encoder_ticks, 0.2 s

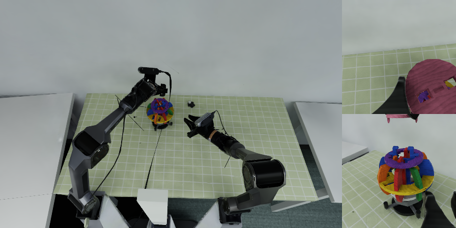R joints 9 89 -31 -50 -51 33, 355 -116 182, 69 69 -22, 69 -72 -9, 22. L joints -36 112 -111 25 55 -37, 474 52 252, 68 -7 -73, -9 -100 0, 71. Camera -128 -32 944, 55 0 -83, 3 -100 2
2148,3066,1690,1476,1469,2422,22,1643,3317,789,2331,2676,1622,71

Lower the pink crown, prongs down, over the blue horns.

2042,3030,1620,1247,1439,2564,23,1549,3317,872,2529,2691,1322,30
